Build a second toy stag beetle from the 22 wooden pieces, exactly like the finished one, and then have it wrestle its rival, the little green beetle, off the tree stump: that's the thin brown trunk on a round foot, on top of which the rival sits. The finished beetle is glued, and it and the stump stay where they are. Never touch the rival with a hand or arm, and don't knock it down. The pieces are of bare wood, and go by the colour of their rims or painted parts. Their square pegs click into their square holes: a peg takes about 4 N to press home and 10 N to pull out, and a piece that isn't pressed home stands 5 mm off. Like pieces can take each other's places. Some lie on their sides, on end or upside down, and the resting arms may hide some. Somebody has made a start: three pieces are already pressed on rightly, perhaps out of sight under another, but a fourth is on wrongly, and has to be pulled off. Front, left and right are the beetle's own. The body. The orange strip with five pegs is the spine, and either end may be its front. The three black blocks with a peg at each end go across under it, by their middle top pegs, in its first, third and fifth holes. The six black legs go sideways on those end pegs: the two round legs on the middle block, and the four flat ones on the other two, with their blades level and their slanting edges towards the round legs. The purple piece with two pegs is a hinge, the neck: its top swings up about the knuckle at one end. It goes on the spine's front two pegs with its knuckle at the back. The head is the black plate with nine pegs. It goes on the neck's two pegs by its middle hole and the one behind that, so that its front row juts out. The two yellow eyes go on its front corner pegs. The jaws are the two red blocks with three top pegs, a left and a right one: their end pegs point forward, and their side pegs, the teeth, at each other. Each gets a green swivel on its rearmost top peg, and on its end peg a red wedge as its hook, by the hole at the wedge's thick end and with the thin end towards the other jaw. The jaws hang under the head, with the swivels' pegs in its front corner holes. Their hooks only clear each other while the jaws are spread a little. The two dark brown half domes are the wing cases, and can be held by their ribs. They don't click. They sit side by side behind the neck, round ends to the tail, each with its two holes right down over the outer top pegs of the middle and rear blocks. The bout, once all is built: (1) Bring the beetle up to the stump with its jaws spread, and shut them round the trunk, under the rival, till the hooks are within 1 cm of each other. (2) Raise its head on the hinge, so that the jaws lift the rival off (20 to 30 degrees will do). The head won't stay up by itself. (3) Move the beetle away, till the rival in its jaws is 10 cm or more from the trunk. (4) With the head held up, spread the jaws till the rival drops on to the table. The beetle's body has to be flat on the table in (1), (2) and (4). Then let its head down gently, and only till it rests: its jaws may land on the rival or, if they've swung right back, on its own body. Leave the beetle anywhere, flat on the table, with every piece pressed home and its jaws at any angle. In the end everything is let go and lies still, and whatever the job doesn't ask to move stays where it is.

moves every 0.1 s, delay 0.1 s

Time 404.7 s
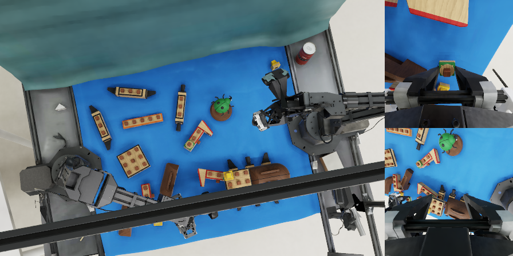C578 R552784314465594498586533539066 L485839239496600501543502410031

R499509500500500496500 L467462535494460496490
R499509500500500496500 L461469536493457496490
R499508500500500496500 L457476534493456496490
R498508500500499496500 L454482532493456497490
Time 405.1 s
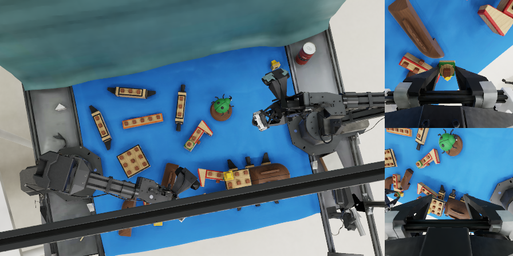C578 R552784314465594498586532539066 L472826251503600493585494447031

R499508499500499496500 L453489529493457497490
R499508499500500496500 L452495526492458498490
R499509500500500496500 L456503522492462498490
R498508500500500496500 L459508519493465499490
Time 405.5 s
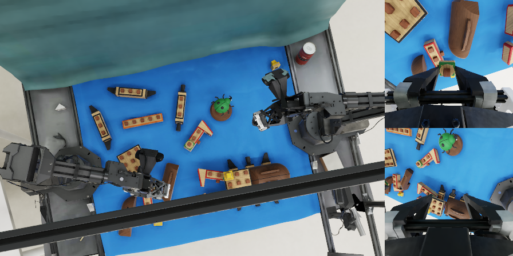C578 R552784314465594498586532539066 L456822260512599489599488498031

R498509500500500496500 L473522510495478500490
R499509500500500496500 L485533505497489501490
R498508499500500496500 L494536501499496501490
R499509500501499496500 L496533501
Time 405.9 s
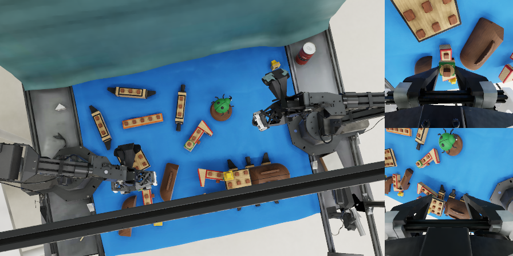C578 R552784314465594498586532539066 L450829263516598487598487518031

R499509500500499496500 L497522500
R499508500500500496500 L496513499
R498509500500500496500 L498507499
R498509500500500496500 L497506499
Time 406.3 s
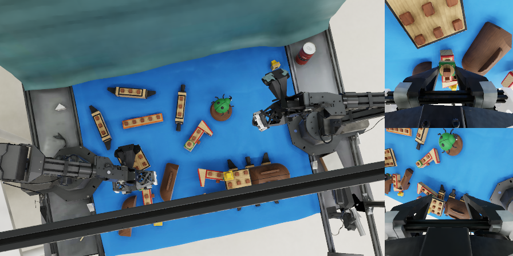C578 R552784314465594498586532540066 L450834263516598487597486520031

R499509500500500496500 L496506500
R499509499500499496500 L496506499
R498509500501500496500 L497505499
R499509499500500496500 L496506499
R498509500500500496500 L496505499
R499509499500499496500 L497505499
